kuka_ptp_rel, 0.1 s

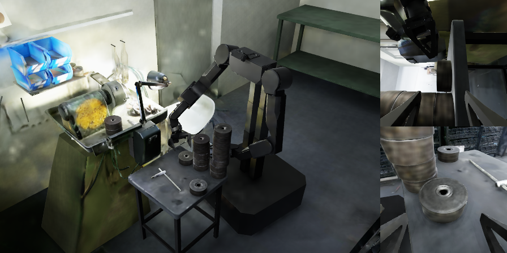R joints -18 30 35 -62 1 55 -26, 380 -133 54, 22 92 -33, 97 -23 1, 100. L joints 7 -13 -86 58 -79 44 -47, 246 -43 23, 87 -50 0, 0 0 -100, 60. Camera 1242 1261 1332, -45 -69 -56, -83 55 0

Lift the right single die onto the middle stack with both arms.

R: PTP_REL {A1 -0.07, A2 -0.05, A3 0.14, A4 0.19, A5 0.08, A6 -0.05, A7 -0.16}
R: GRIP(100.0)
L: GRIP(59.8)
